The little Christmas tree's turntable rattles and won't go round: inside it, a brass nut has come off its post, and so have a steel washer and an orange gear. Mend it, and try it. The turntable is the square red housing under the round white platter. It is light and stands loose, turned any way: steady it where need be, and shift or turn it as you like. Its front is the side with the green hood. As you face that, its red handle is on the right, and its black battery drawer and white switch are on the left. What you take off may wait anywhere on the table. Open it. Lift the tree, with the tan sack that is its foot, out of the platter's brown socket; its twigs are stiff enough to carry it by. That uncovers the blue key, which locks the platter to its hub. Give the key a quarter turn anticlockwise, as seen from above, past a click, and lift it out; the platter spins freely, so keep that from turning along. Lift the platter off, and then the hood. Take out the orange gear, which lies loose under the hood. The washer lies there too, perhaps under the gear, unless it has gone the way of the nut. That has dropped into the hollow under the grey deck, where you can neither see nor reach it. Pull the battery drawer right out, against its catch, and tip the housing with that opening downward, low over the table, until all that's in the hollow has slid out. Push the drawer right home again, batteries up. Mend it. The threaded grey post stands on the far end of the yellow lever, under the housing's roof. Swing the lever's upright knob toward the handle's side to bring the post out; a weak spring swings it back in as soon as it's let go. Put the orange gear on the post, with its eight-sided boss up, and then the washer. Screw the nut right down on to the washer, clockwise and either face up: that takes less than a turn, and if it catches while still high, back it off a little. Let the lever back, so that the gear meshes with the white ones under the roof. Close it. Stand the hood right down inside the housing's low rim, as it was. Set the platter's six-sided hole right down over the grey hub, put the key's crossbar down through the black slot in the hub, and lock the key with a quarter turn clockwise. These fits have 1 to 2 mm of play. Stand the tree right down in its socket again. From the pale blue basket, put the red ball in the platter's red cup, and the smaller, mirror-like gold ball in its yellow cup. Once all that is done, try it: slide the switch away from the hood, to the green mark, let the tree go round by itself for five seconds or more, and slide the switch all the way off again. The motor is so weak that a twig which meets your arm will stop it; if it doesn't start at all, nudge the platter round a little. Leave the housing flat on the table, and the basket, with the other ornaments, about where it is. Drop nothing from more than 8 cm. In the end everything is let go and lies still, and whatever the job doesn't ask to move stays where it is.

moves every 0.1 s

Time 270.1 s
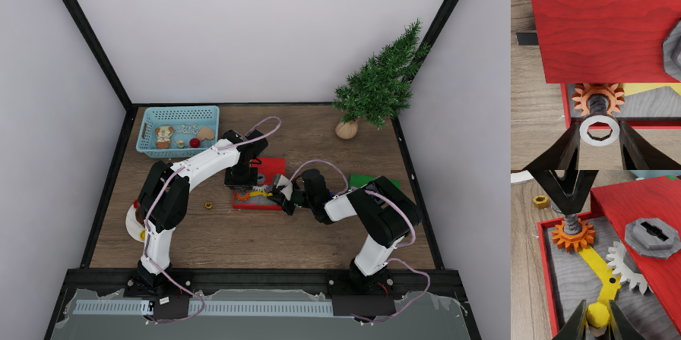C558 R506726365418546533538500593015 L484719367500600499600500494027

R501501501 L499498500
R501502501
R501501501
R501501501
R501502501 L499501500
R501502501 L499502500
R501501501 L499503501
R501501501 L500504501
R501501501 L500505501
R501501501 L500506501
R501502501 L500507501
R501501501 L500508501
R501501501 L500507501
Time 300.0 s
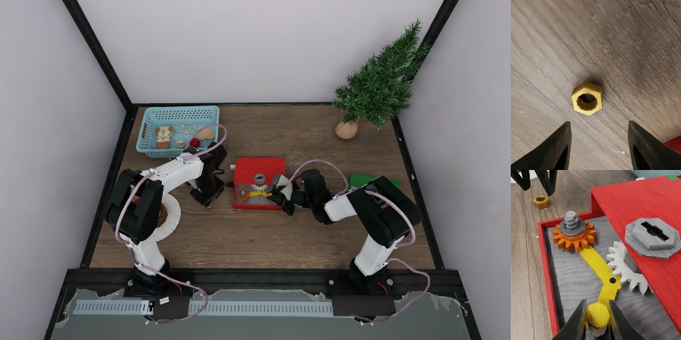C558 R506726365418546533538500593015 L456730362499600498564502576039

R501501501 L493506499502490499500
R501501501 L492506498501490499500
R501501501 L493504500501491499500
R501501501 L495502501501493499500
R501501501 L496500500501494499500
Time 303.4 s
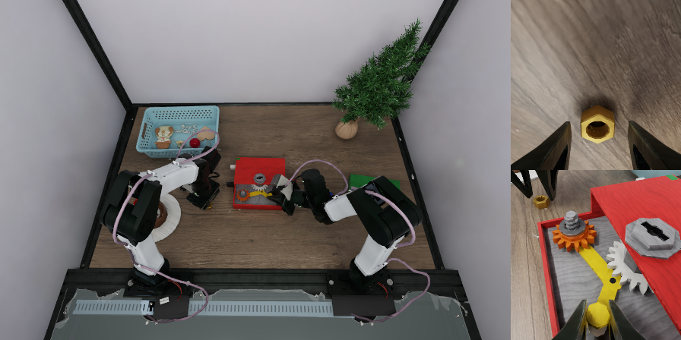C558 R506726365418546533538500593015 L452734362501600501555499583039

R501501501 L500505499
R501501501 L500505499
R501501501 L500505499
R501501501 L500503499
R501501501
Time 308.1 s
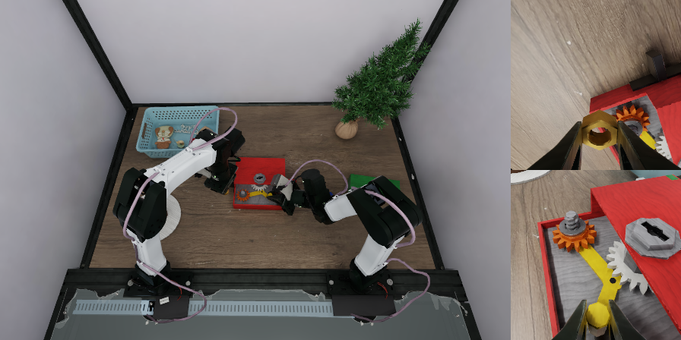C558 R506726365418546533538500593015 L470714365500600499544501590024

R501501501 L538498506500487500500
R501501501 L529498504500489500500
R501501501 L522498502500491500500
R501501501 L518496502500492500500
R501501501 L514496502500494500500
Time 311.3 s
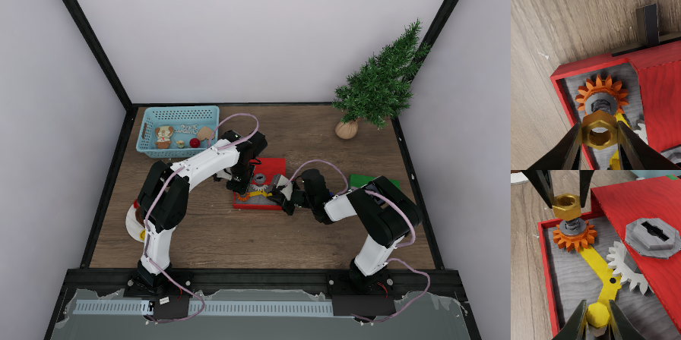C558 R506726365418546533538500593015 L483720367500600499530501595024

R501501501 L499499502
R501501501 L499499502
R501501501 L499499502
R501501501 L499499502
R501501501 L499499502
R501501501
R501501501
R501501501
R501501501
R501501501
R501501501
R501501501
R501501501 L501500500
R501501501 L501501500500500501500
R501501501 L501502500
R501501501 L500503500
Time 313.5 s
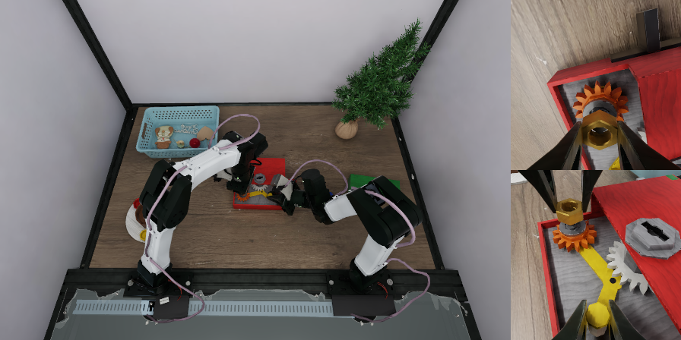C558 R506726365418546533538500593015 L483722368498600498530502595024

R501501501
R501501501
R501501501
R501501501
R501501501
R501501501
R501501501
R501501501
R501501501
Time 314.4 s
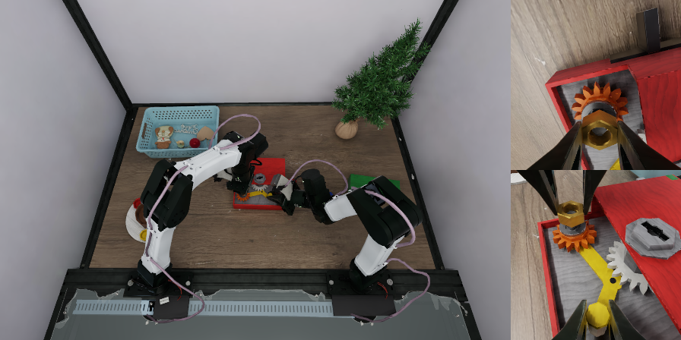C558 R506726365418546533538500593015 L483722368497600498530503595024

R501501501
R501501501
R501501501
R501501501
R501501501 L500500499500507500500
R501501501 L500500499499515500500
R501501501 L500501499499529500500
R501501501 L500501500499540499500
R501501501 L500501499499548499500
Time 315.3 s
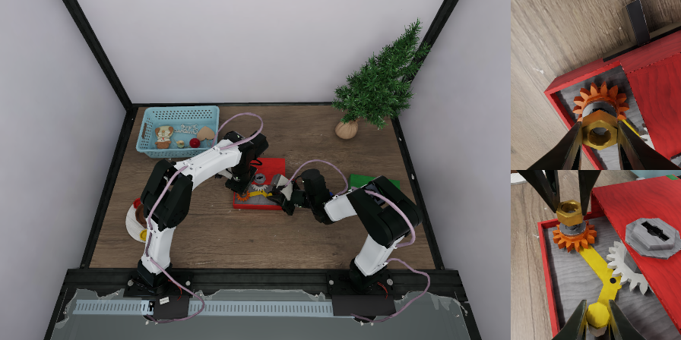C558 R506726365418546533538500593015 L483722368497600498550503586024

R501501501 L500502499498553499500
R501501501 L500502499498555499500
R501501501 L500502499498556500500
R501501501 L500502498498556500500
R501501501 L500503498498557500500
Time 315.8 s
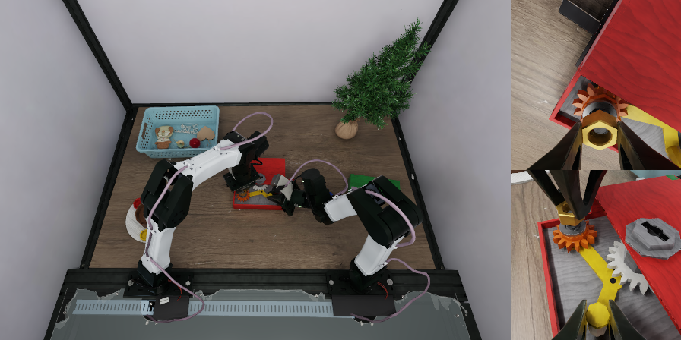C558 R506726365418546533538500593015 L484722368497600499590503543024

R501501501 L499503498498557500500
R501501501 L499503498498557500500
R501501501 L499503498498557500500
R501501501 L499504498498557500500
R501501501 L498504498498557500500
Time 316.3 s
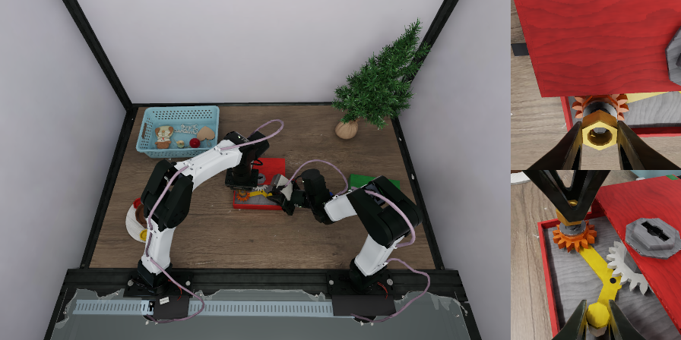C558 R506726365418546533538500593015 L484722368497600499598502482024

R501501501 L498504498498557500500
R501501501 L498505498498557500500
R501501501 L498505498498557500500
R501501501 L497505498498557500500
R501501501 L497505498498557500500
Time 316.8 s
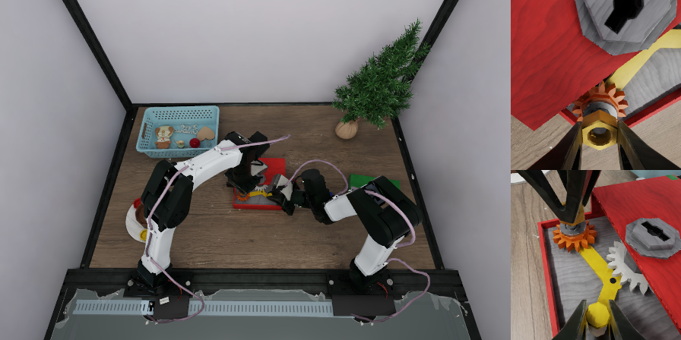C558 R506726365418546533538500593015 L485722367497600499569501428024

R501501501 L497506498498550500500
R501501501 L496506498498543500500
R501501501 L496506498499529500500
R501501501 L496506498499519500500
R501501501 L496506498499511500500
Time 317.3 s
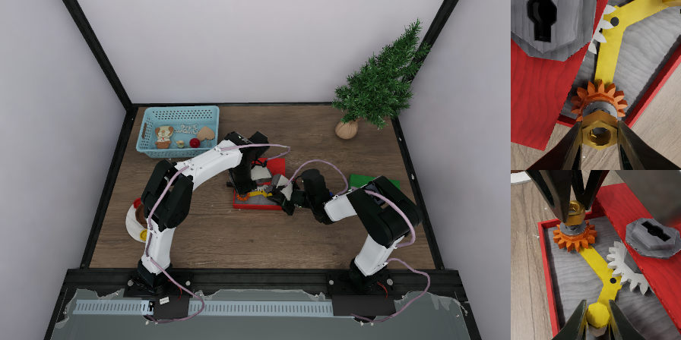C558 R506726365418546533538500593015 L485722367497600499536500407024

R501501501 L496506498499506500500
R501501501 L496506498499504500500
R501501501 L496505498499503500500
R501501501 L496505498
R501501501 L497504497
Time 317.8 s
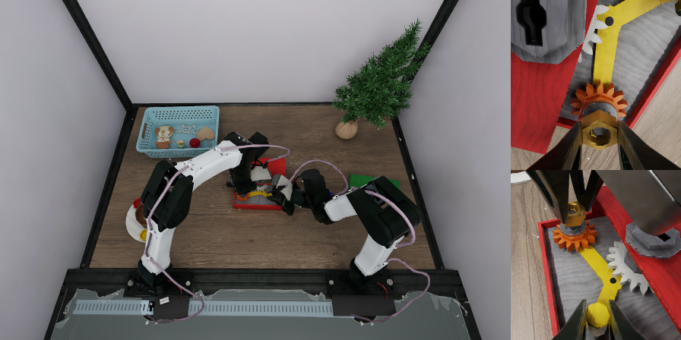C558 R506726365418546533538500593015 L485722367498600499531500405024

R501501501 L497504496
R501501501 L498504497
R501501501 L498504497
R501501501 L498504497
R501501501 L498504497
R501501501 L498504497
R501501501 L498504498
R501501501 L498504498
R501501501 L498504498
R501501501 L498504498
R501501501 L498504498
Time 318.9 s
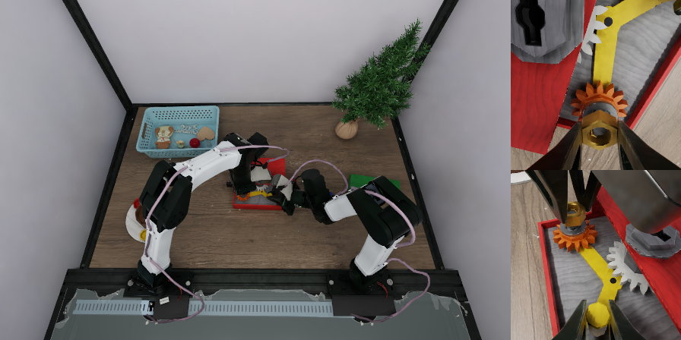C558 R506726365418546533538500593015 L485722367498600500531500405024

R501501501 L498504498499499502514
R501501501 L498504498499499502511
R501501501 L498503499499499501508
R501501501 L502498502
R501501501 L503495503
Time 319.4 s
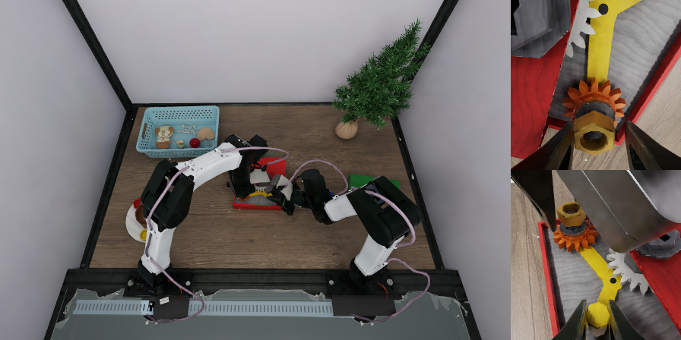C558 R506726365418546533538500593015 L484725365496600497531498405035

R501501501 L503495503
R501501501 L503495503
R502501501 L503495503
R501501501 L503495503
R501501501 L503496503
R501501501 L502496503
R501501501 L502497502
R501501501 L501498501
R501501501
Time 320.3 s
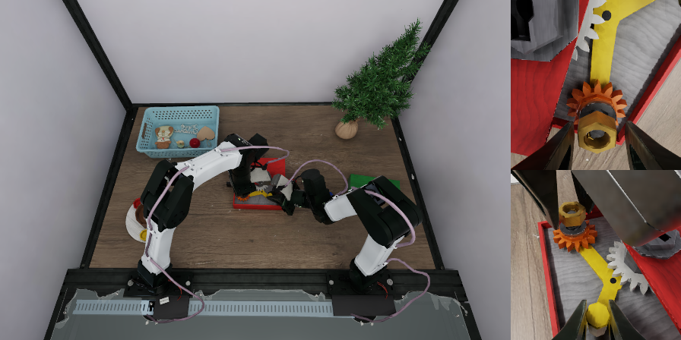C558 R506726365418546533538500593015 L484724366497600498531499405035

R501501501
R501501501
R501501501
R501501502
R501501501
R501501501 L500500500501490500500
R501501501 L500500500501480500500
R501501501 L500500500501462500500
R501501501 L500500500501447500500
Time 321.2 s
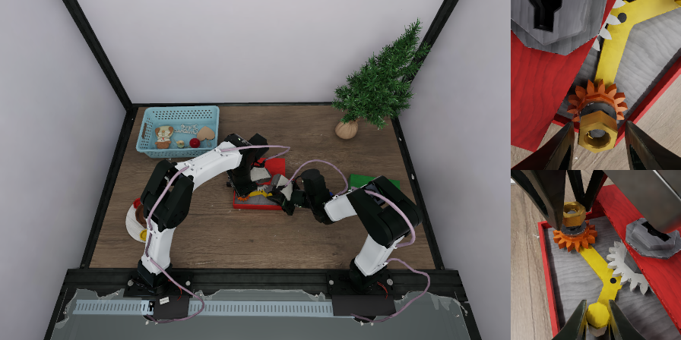C558 R506726365418546533538500593015 L484724366497600498550500413035

R501501501 L500500500502436500500
R501501501 L500500500502430501500
R501501501 L500500500502427501500
R501501501 L500500500502426501500
R501501501 L500500501502425501500
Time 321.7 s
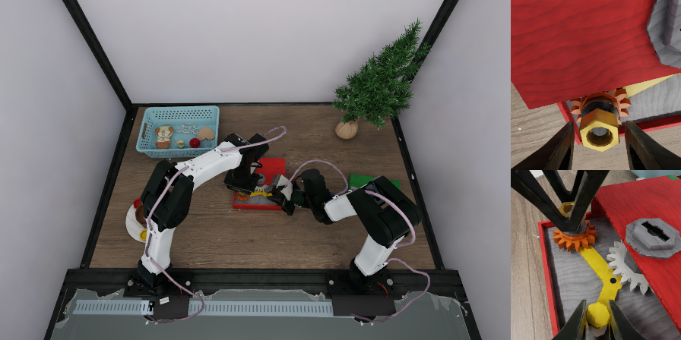C558 R506726365418546533538500593015 L484724367497600498597502475035

R501501501 L500500501502425501500
R501501501 L500500501502425501500
R501501501 L500501500501425501500
R501501501 L499501500501434501500
R501501501 L499501500501444501500
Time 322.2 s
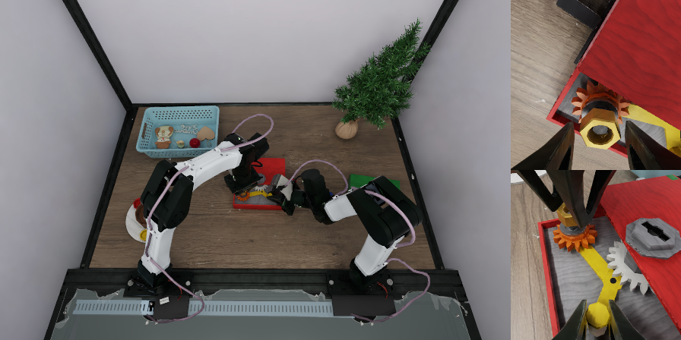C558 R506726365418546533538500593015 L484723367498600498584503555035

R501501501 L499502499500463501500
R501501501 L499502499500478501500
R501501501 L499502500500488501500
R501501501 L499502500499494501500
R501501501 L499502500499497501500
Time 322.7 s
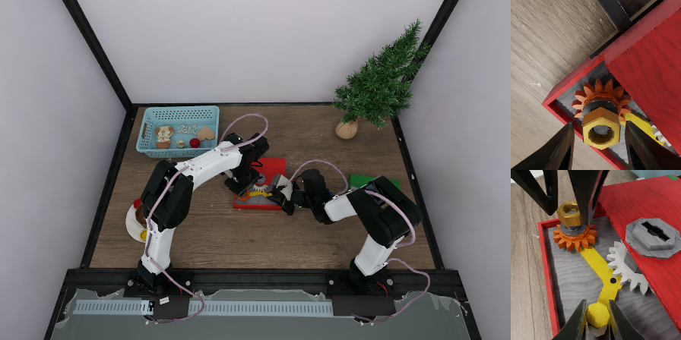C558 R506726365418546533538500593015 L484723367498600499568502574035

R501501501
R502501501 L499502499
R501501501 L498503499
R501501501 L499503499
R501501501 L499502499
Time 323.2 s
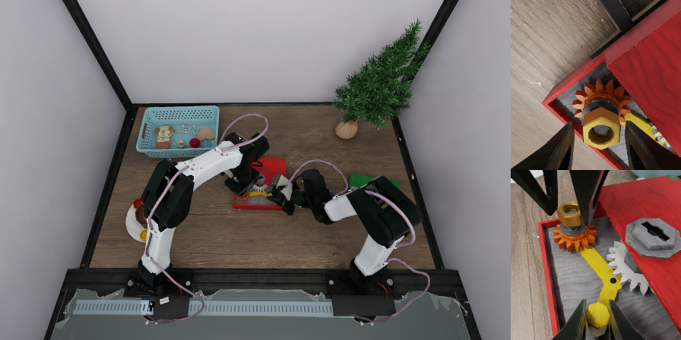C558 R506726365418546533538500593015 L484723367497600498567503574035

R501501501
R501501501
R501501501
R501501501
R501501501 L500500501501500500495
R501501501 L500500501501500499495
R501501501 L500500501501500499494
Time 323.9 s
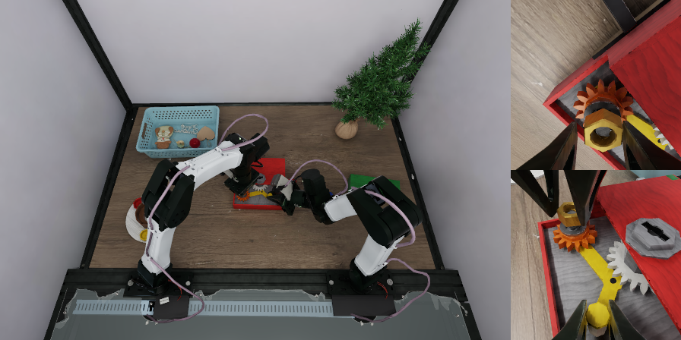C558 R506726365418546533538500593015 L484724367497600497567504574031

R501501501 L500500501501500500494
R501501501 L500500500501500500494
R501501502 L500500500501500500494
R501501501 L499500500500500500494
R501501501 L499500499500500500494
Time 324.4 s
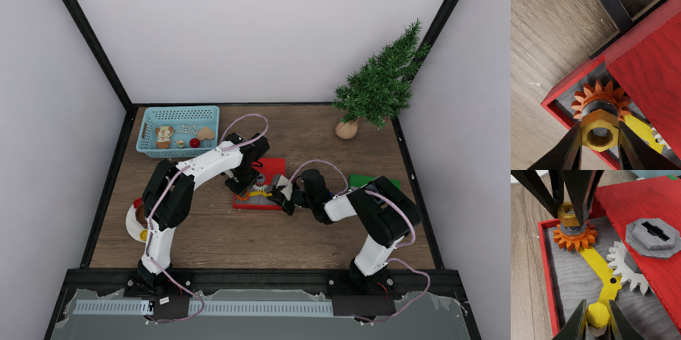C558 R506726365418546533538500593015 L484724367497600498567503574024

R501501501 L499500499500500500495
R501501501 L499500499500500500495
R501501501 L499500499500500500507
R501501502
R501501501
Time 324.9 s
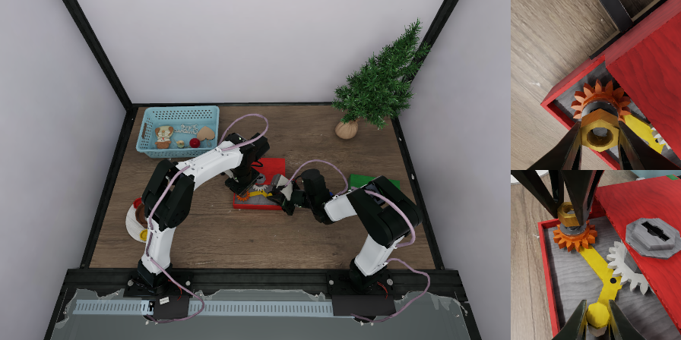C558 R506726365418546533538500593015 L484724367497600498567503574024

R501501502
R501501501
R501501501
R501501501
R501501501
R501501501
R501501502
R501501502
R501501501
R501501501
R501501501 L499500499499507500500
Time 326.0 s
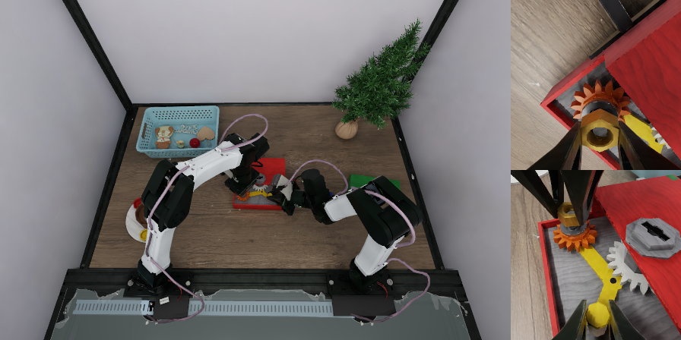C558 R506726365418546533538500593015 L484724367498600498567503574024

R501501501 L499500499499513500500
R501501501 L499501499499526500500
R502501501 L499501499499536500500
R502501501 L499501499499544500500
R501501501 L500501499498548500500
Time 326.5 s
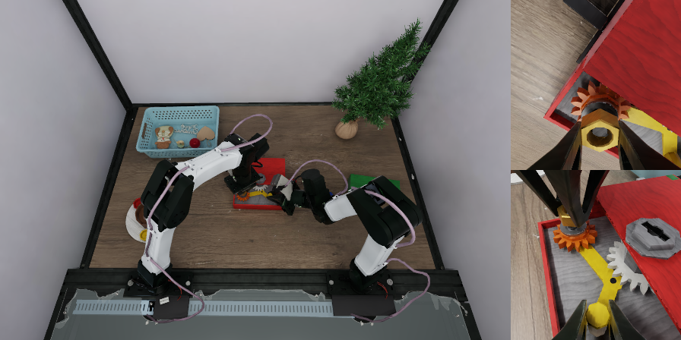C558 R506726365418546533538500593015 L484724367498600498586503550024

R501501501 L500501499498550500500
R501501501 L500501499498551500500
R502501501 L500501500499552500500
R501501502 L500502500499552500500
R501501501 L500502500499552500500
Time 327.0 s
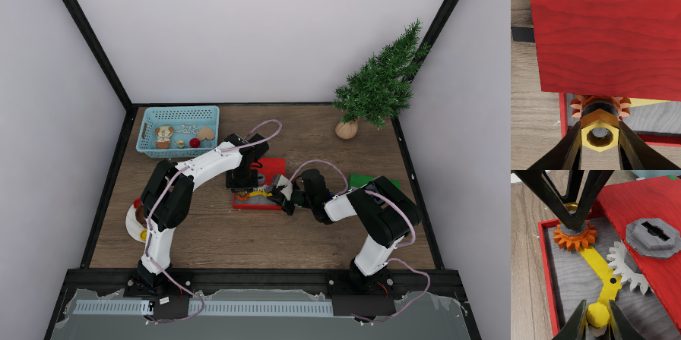C558 R506726365418546533538500593015 L484724367498600498600502496024

R501501501 L501502500499552500500
R501501501 L501502500499552500500
R501501501 L501502500499552500500
R502501501 L501502500498552500500
R501501501 L501502500498552500500
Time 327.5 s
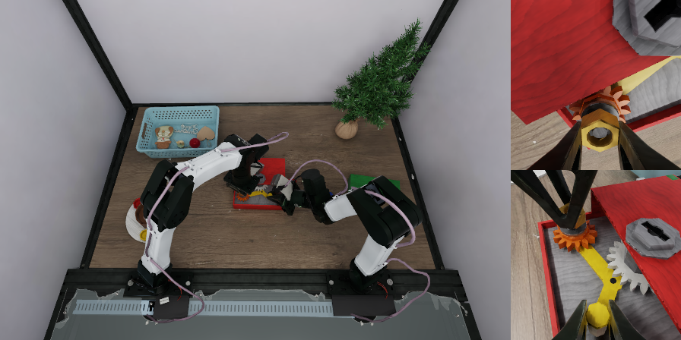C558 R506726365418546533538500593015 L484724367497600498582502442024

R501501501 L501502500498552500500
R501501502 L502503499498552499500
R501501501 L502502500499546499500
R501501501 L502502499499539499500
R502501501 L502502499499527499500
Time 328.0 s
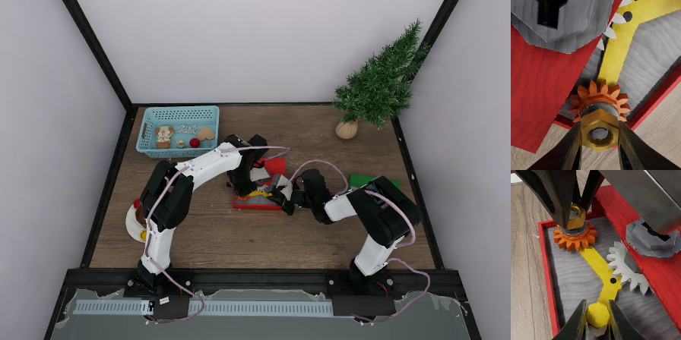C558 R506726365418546533538500593015 L484724366497600499543501410024

R501501502 L502502499499517499500
R501501502 L502502499499510499500
R501501501 L502502499499506499500
R501501501 L502502499499504499500
R501501501 L502502499499503500500
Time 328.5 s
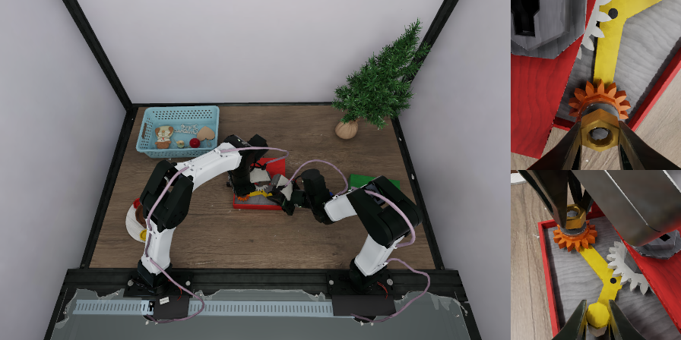C558 R506726365418546533538500593015 L484724366497600499533501406024

R501501501 L502502499
R501501502 L502502499
R502501501 L502502500
R501501501 L501502500
R501501501
R501501501
R502501501
R501501501
R501501501
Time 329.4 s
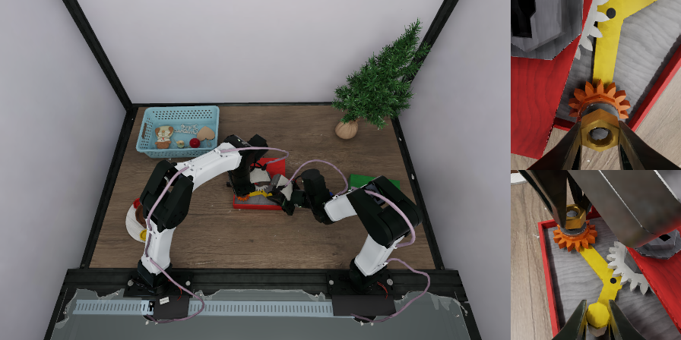C558 R506726365418546533538500593015 L484724366497600499532500405024

R501501501 L501501500499499500514
R501501501 L501501500499499500511
R501501502 L501501500499499500508
R501501501 L502497501
R501501501 L503494502
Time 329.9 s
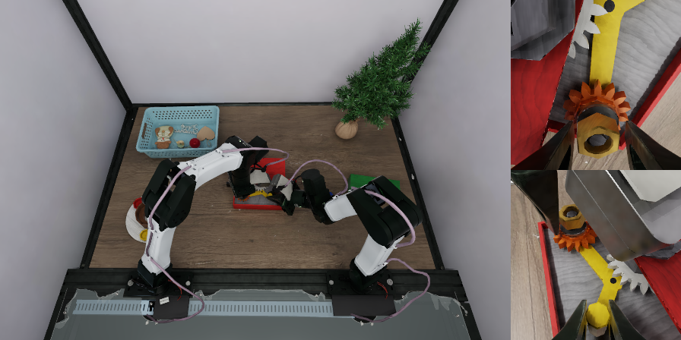C558 R506726365418546533538500593015 L483726366495600497532499405035

R501501501 L503494502
R501501502 L503494503
R501501502 L503495503
R501501502 L502496502
R501501501 L501497501
R501501501 L501498500
R501501502 L500498500
R501501501 L500498500
R501501501 L500498501
R502501501 L500498500
R501501501 L500498500
R501501502 L501498500
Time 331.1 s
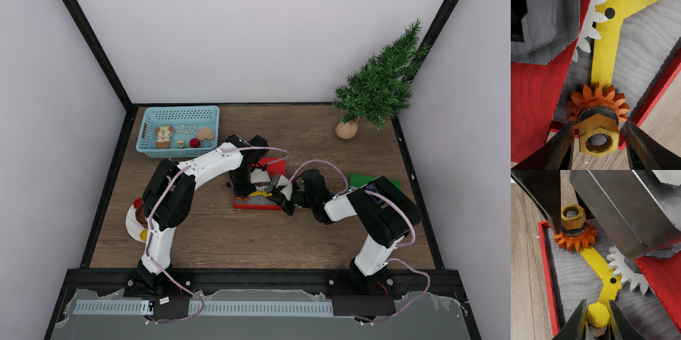C558 R506726365418546533538500593015 L484725366496600498532499405035

R501501501 L500498501
R501501501 L500498500
R502501501 L500498501
R501501502 L500498500501491499500
R501501501 L500499500501480500500
R501501501 L500501500501462500500
R501501501 L500502499501447501500
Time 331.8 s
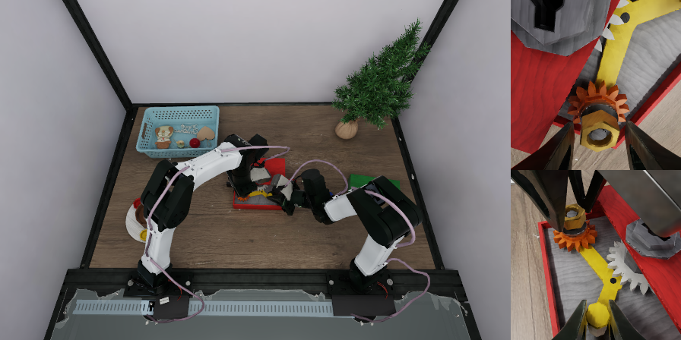C558 R506726365418546533538500593015 L484724366497600498550500413035

R501501501 L499502499501436501500
R501501501 L499502499501430501500
R502501502 L499502500501427501500
R502501501 L499503500501426501500
R501501501 L499502500501425501500
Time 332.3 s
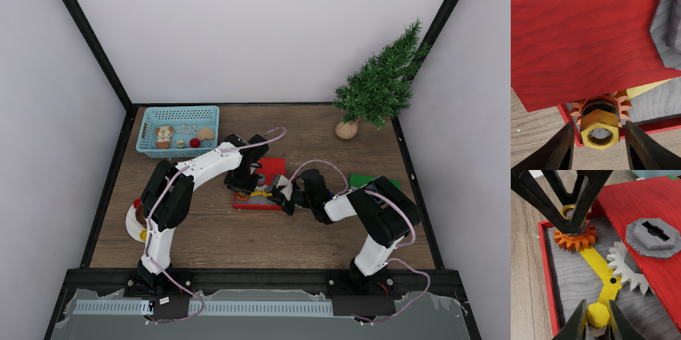C558 R506726365418546533538500593015 L484724367497600498597502476035

R501501501 L499502500501425501500
R502501502 L499502500501424502500
R501501501 L499502501501424502500
R501501501 L499502501501434502500
R501501501 L499502502502444502500
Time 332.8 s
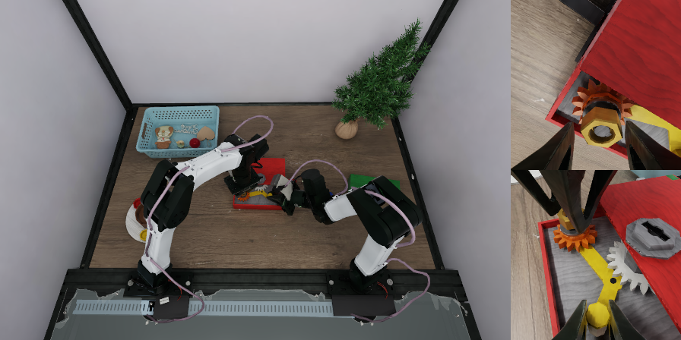C558 R506726365418546533538500593015 L484724367498600497583503555035

R501501501 L499502502501463502500
R501501502 L499502502501478502500
R502501502 L499502502501489501500
R502501501 L499502502501494501500
R501501501 L499502503501497501500
